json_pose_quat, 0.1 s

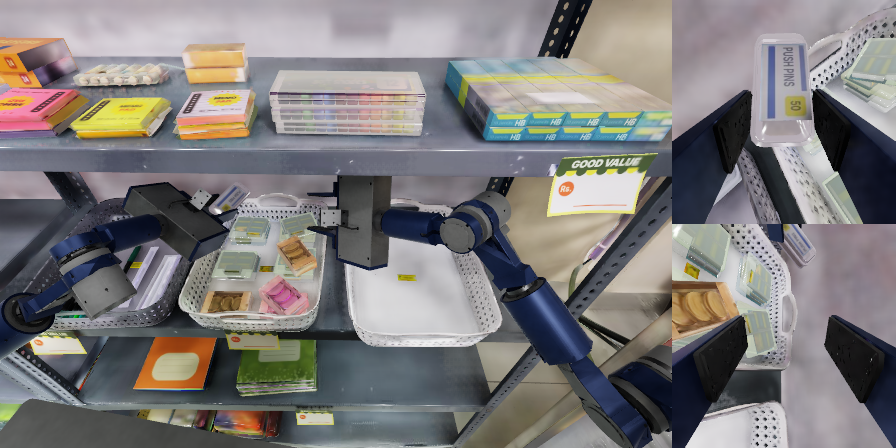R 591 124 149, 54 73 -42, 55 7 83, 60. L 607 334 122, 88 -13 -47, -34 -86 -39, 44. Base. Head 10 42. Camera 115 11 552, 74 11 -67, 15 -99 0
{"right": {"position": [0.591, 0.124, 0.149], "rotation": [0.059, 0.422, 0.728, 0.537], "gripper": 0.060}, "left": {"position": [0.607, 0.334, 0.122], "rotation": [0.081, -0.817, 0.255, -0.511], "gripper": 0.044}, "base": [0.000, 0.000, 0.000], "head": [0.174, 0.731]}

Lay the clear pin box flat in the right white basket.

{"left": {"position": [0.607, 0.294, 0.127], "rotation": [0.084, -0.744, 0.423, -0.510], "gripper": 0.000}, "base": [0.000, 0.000, 0.001]}
